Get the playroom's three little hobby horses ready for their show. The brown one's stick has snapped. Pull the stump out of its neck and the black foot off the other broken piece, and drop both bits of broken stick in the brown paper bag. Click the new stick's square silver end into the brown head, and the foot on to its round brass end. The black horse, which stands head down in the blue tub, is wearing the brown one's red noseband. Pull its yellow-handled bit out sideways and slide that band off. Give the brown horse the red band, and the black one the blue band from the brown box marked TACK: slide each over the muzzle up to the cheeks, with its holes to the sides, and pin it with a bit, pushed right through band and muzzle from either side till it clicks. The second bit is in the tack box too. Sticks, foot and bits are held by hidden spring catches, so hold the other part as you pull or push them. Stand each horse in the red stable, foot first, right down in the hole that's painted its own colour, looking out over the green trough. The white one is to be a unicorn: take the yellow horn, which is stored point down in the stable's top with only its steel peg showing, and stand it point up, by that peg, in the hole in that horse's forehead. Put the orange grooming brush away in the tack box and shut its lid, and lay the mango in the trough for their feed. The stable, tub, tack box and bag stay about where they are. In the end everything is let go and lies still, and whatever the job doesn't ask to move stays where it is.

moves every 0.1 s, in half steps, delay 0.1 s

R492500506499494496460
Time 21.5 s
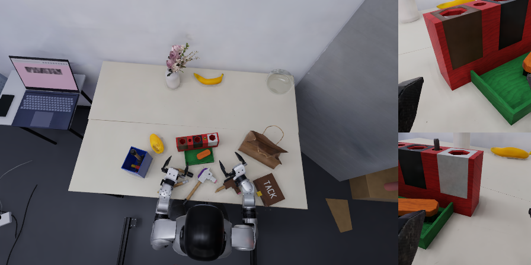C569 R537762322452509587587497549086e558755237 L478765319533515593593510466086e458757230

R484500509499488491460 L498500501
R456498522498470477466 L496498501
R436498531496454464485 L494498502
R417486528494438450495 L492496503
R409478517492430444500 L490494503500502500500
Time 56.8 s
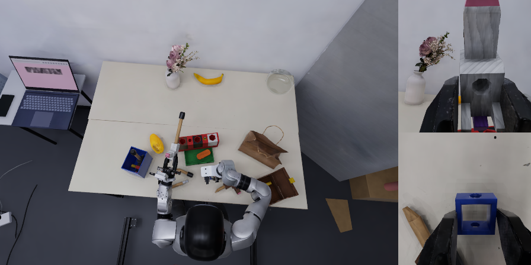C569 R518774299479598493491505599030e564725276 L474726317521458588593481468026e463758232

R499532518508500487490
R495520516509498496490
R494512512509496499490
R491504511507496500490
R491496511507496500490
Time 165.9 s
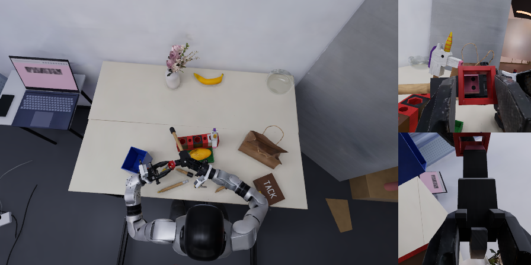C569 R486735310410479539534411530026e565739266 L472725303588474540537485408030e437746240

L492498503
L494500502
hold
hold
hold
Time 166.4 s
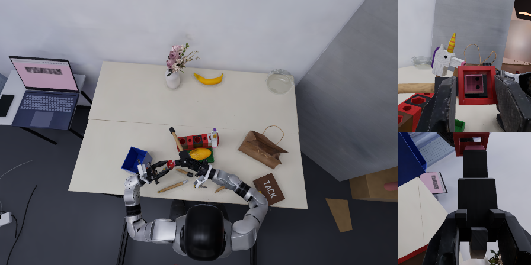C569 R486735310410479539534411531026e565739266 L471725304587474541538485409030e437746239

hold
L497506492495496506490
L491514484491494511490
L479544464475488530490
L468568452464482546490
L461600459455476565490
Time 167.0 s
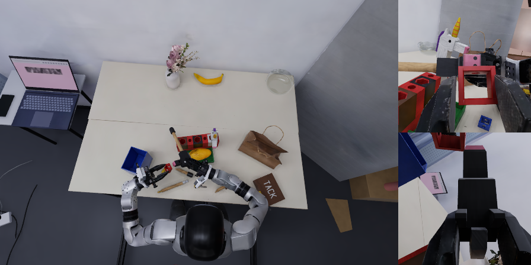C569 R486735310410479539534411531026e565739266 L466733298586494550548477415030e434741233

L461616477452474574490
L456632497454476580490
L450640506455478585490
L439634505460482578490
L434628494462484574490
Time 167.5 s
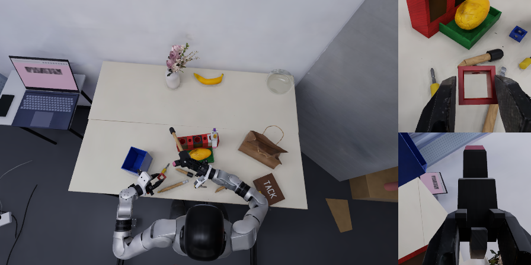C569 R486735310410479539534411531026e565739266 L457759296563556554571487431030e430731226

L443600490474490553490
L457580489483494535490
L475554493493496517490
L486540498497498510490
L493524500
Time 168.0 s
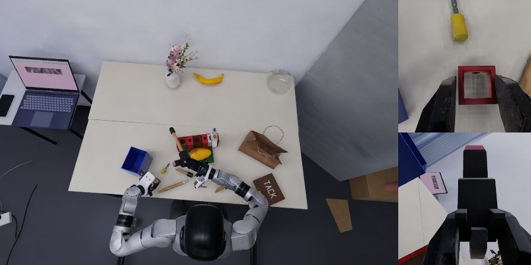C569 R486735310410479539534411531026e565739266 L450775294545576547576496435030e428729228

L493516500
L493510500
L494506499
L494504499
L496502501
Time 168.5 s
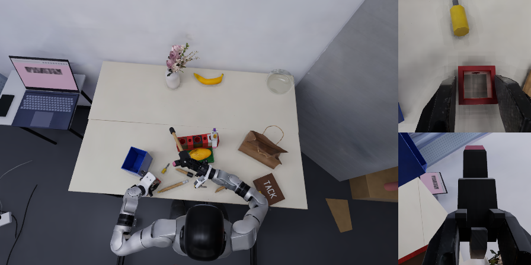C569 R486735310410479539534411531026e565739266 L450777294544576547576496435030e428730229

L494502499
L494504499
L494502499
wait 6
L500500500500500500520
L500500500500500500520
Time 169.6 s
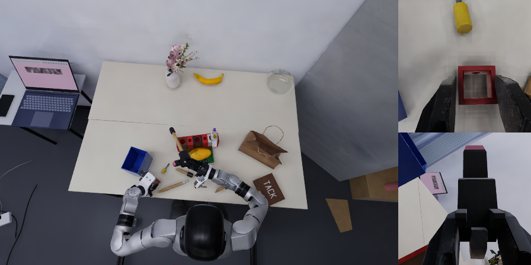C569 R486735310410479539534411531026e565739266 L449777294543577548576497435032e428730228

L500500500500500500517
hold
hold
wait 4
R505492496 L498494497
R508484494 L495486494
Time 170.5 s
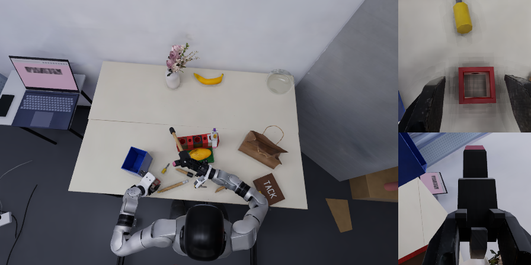C569 R486735310410479539534411531026e566738266 L449777294543577548576497436048e428729229

R521452482500506500490 L505468494500504503500
R532428472498510501490 L516454495498510504500
R545400460500514503490 L555452504496522508500
R549384455501512504490 L585460512494530509500
R558380453502514503490 L617472514491538514500
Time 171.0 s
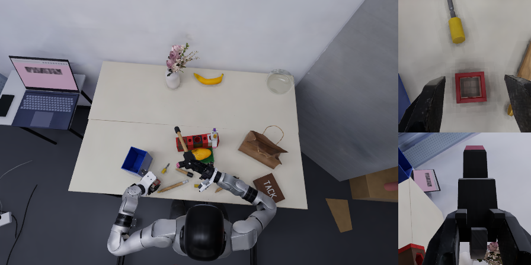C569 R494718304413479544536411527026e575732260 L455768296543579544569502428048e427726235

R560382454504516505490 L630486502485540516500
R575402468506520505490 L633498485480540520500
R589418483511520505490 L629512470474538522500
R606450517517520503490 L625522464472540526500
R614464534524514502490 L618526469474540529500
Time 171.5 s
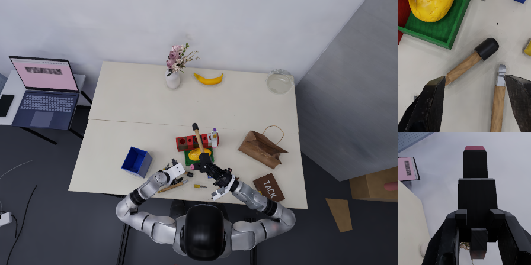C569 R511699298419475554540410518026e585722250 L487760300547583528543506410048e435727264

R621490561526512501490 L610530484476540532500
R621506571526510496490 L611530496480540530500
R605518567520506493490 L593530509484534526500
R592528562513506493490 L572526524492526523500e586438546
R562528541504504495490 L545518524496518515500e554446527
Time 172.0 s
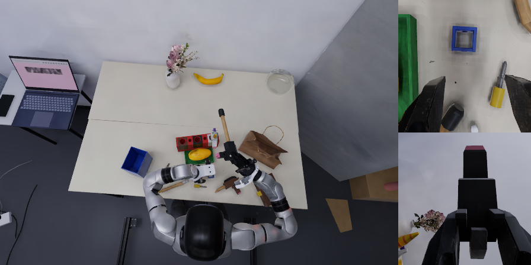C569 R534698311422466553540409500026e585723245 L511764299536593504514499401048e456722286

R542526531499504496490 L529514519497512510500
R522518516 L511508509499504506500
R513512511 L507498510
R508510504 L501492509
R506506505 L501490509
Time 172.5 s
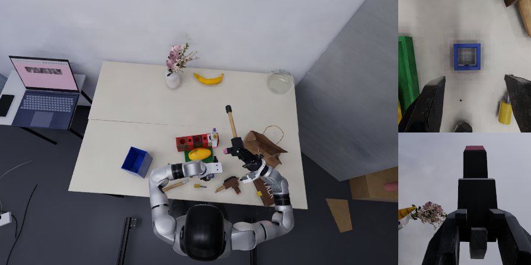C569 R538701314422467553539408499026e584725249 L515767301533595500509497400048e463717289

R506506505 L501490509
R506506505 L501490509
R506504505 L502494506
R505504504 L501496504
R502504503
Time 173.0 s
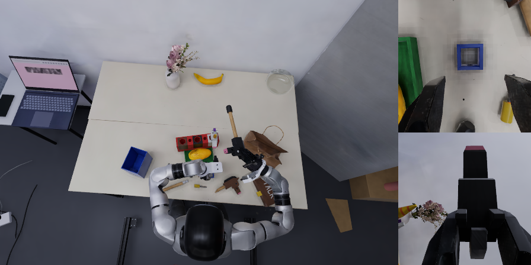C569 R539701314422467554539408500026e584725249 L515766302532595501509498400048e463716289

hold
hold
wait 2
L504520499500500497500
L508540501
L516558501
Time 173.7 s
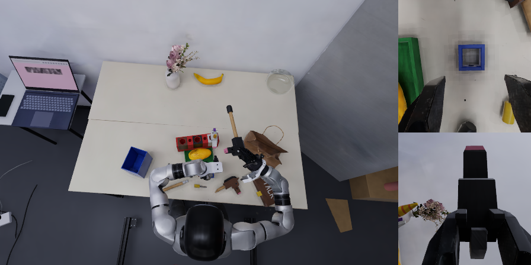C569 R539702314422468554539408500026e584725248 L516769301533594501509498400048e464718289

L520566503
L520558503
L515546504
L508530504
L506522501
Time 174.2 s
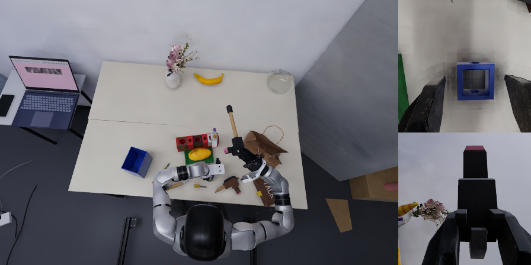C569 R539702314422468554538408500026e584725248 L519779302533594502509499400048e466724288

L502512499
L502506496
L499504496
L499504496
L499504496
L499504496
L500502497
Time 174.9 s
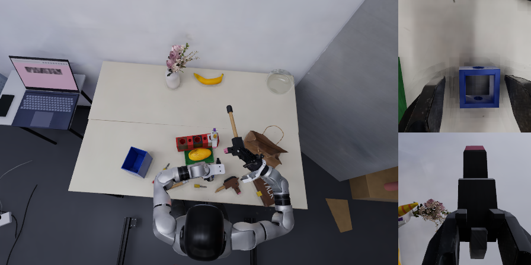C569 R539702314422468554538408500026e584725248 L519781302533594502509499400048e467725288

hold
hold
L500500500502500499460
L500500500502500499460
L502500499502500499465
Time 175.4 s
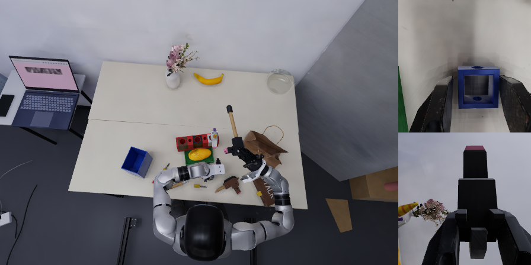C569 R539702314422468554538408500026e584725248 L519781302533594502509499400030e467725288

L500500500499500498470
L500500500499500498470
L500500500500500500470
hold
hold
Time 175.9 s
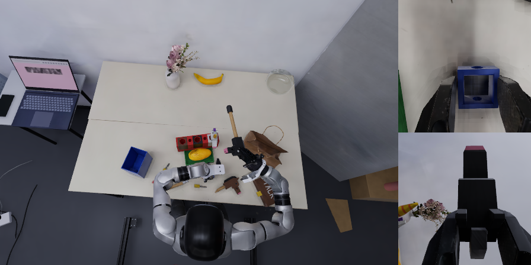C569 R539702314422468554538408500026e584725248 L519781302534594502509499400030e467725288

hold
hold
R507496493500502500490 L500494497
R517492485498504501490 L500488500
R537486459495506504490 L502468496500502493490
R555478436495508506490 L502450499501502487490
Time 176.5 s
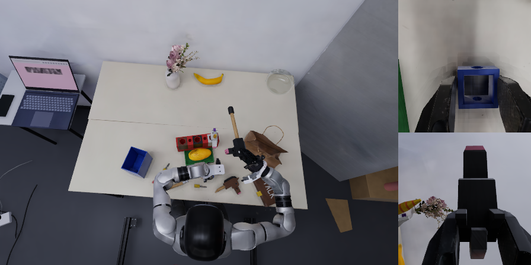C569 R542703312424470558538408502026e585724242 L519779303534594503509500400030e464724287

R553494412495508506490 L503426493500502473490
R540504399500508507490 L507410485501504460490
R512536405505508506490 L510396480500506443490
R489560414508506501490 L514390472501508430490
R465594439504504499490 L514384472501510420490
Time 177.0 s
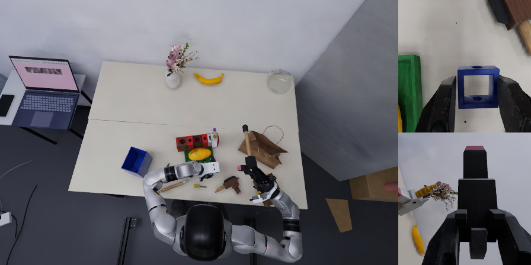C569 R551711294432469567544410503026e583725223 L518763301560580503509497400030e452723284

R453618455496504498490 L517378473503510416490
R444630484493502500490 L517376475506510416490
R439634505493502500490 L515376477507508418490
R445618523493500500490 L510394480508506433490
R453604527490500500490 L507412485507506445490
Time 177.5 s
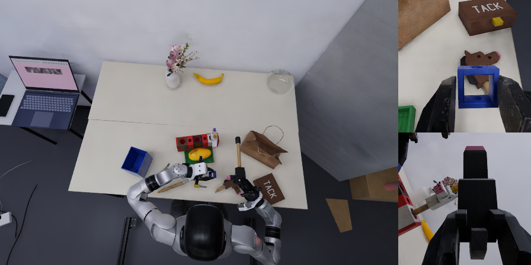C569 R542735292437467571546411499026e572743219 L520742296594535501503494400030e439727273

R465572520490498500490 L503440490504504465490e495522484
R475548510491498501490 L501460494502502476490e499518488
R483524500494496502490 L499478496501502487490
R486512495 L499488498
R490506493 L500494497
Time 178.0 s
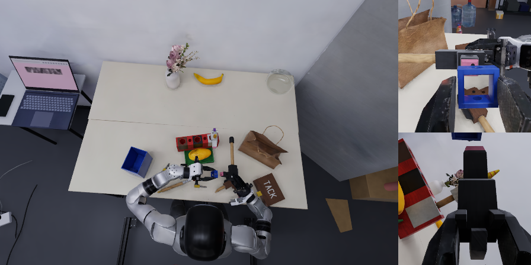C569 R539744296438470572546411502026e567749223 L520734295598519499500496400030e437730270

R490504493
R490502493
R493502493
R495500494
R498498497
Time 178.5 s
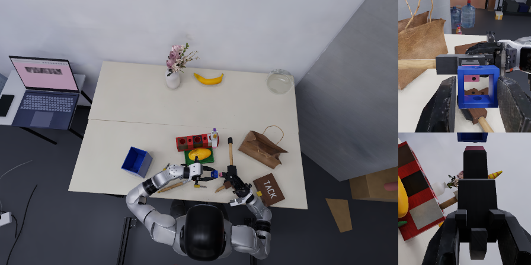C569 R538745296437470572546411504026e567749223 L520733295598519499500496400030e438731270

hold
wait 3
L504502502500502497490
L510506503498504494490
L511510505
L511514505
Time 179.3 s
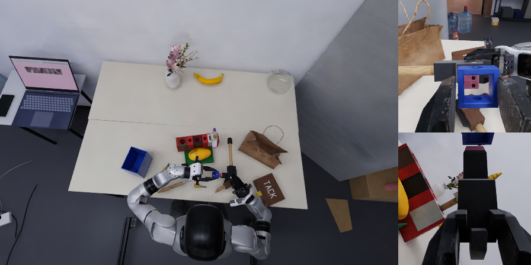C569 R538745295437470571547412504026e567749223 L522733294599514497498494400030e439732270

L511514502
L510512503
L508510504
L511510505
L514510502
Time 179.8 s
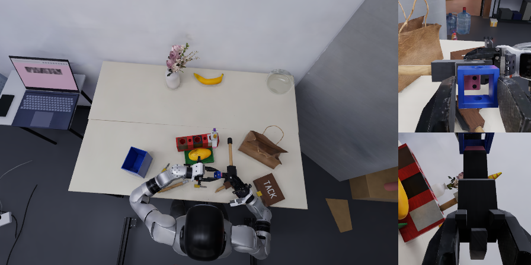C569 R538745295437470571547412504026e567749223 L524735294599514496497493400030e440734271

L514510502
L514512502
L516512501
L516512501
L514512499
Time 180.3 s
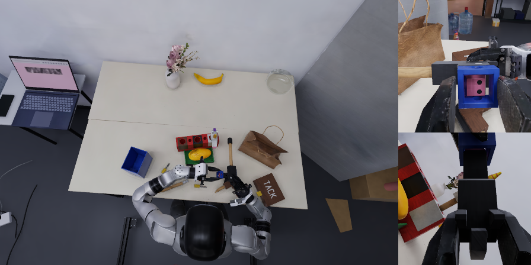C569 R538744295437470571547412504026e567749223 L527736295599515498499494400030e443735272

L516512498
L516510498
L516510498
L516510498
L516510498
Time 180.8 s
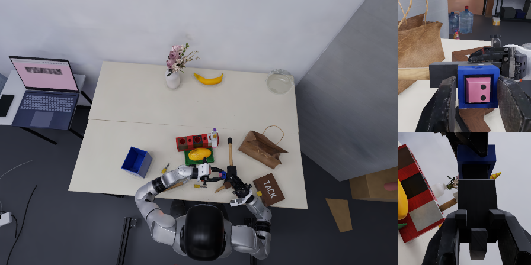C569 R538744295437469571547412504026e567749223 L530738295599515498499494400030e445737273

L516510498
L516510498
L516510498
L512506499
L506504498
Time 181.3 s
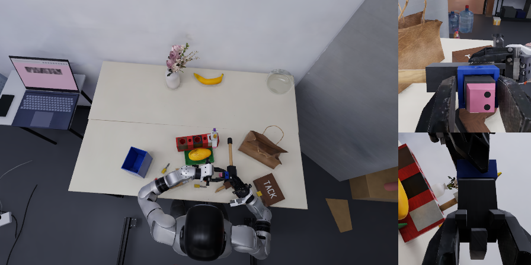C569 R538745296437470572547412504026e567749223 L533740295599515498499494400030e447738274

L505502496
L504502495
L504502495
L504502495
L504502495
L500500500500500500490
L500500500
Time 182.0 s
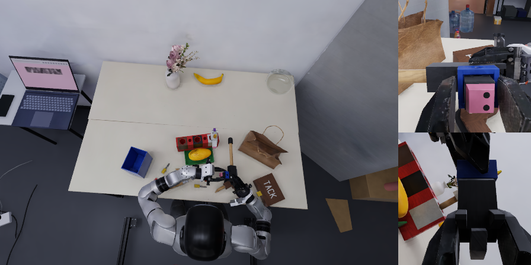C569 R538745296437470572547412504026e567749223 L533740295599516498499494400030e447738274

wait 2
L497498500500500500514
L493498500500500500514
L493496500500500500512
R505502504 L491496501
R505502504 L487494502
R504502502 L480492502
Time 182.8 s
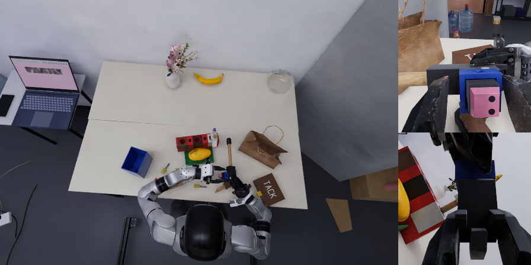C569 R537745295436470571546412504026e567749223 L532739295599516498499495400042e446736273

L460496502501500504500
L444498501503500510500
L423520496508502524500
L415540488507506534500
L408570485510508547500
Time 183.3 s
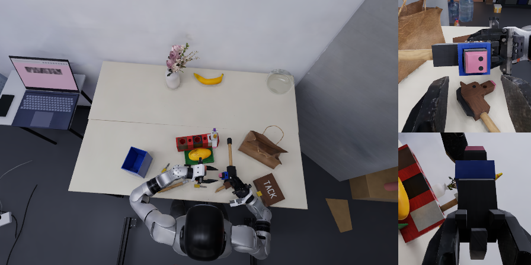C569 R538745295437470571547412504026e567749223 L519742294596528496497497400042e438731270

L408586483510508555500
L407596484509508560500
L405600482506508562500
L416586487503506555500
L426574487500504547500
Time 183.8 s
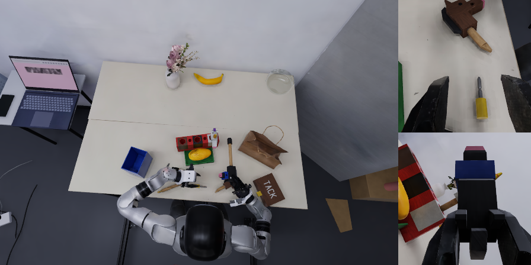C569 R538745295437470571547412504026e567749222 L500761290576564492490500401042e431723264

L448548493501502532500
L463532497501500522500
L480514502501500512500
L487508502500498507500
L491504504
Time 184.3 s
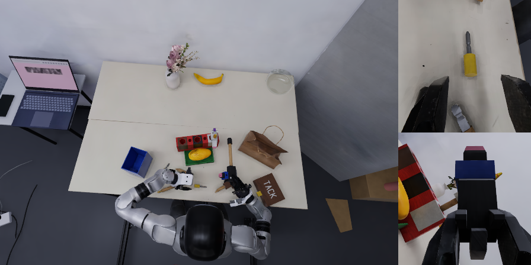C569 R538745295437470571547412504026e567749222 L494767288566574490487498401042e430721263

L491504504
L491502504
L491502504
L494502505
L495502504
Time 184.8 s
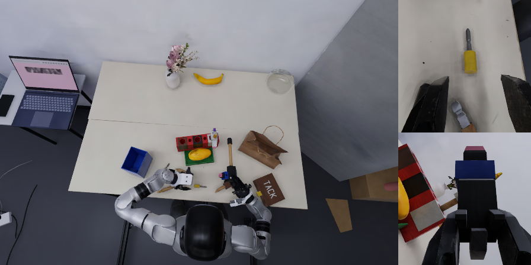C569 R538745295437470571547412504026e567749222 L494767288566575491488498401042e430721263

L497502502
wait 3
L507520503500498500489
L514538502499496498489
L526554498499496498493
L535558497
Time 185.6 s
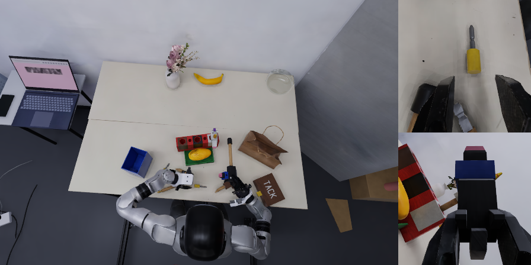C569 R538745295437470571547412504026e567749222 L495772289566575492491498400032e432725264

L535548494
L526538496
L516524495
L514516495
L508508497
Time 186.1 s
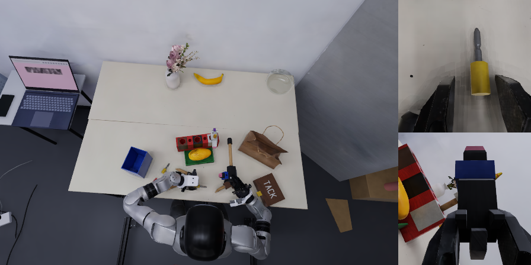C569 R538745295437470571547412504026e567749222 L501780289566575493491498400032e435731266

L506504495
L505502496
L506500495
L505500494
L506500495
L505498496
L503498498
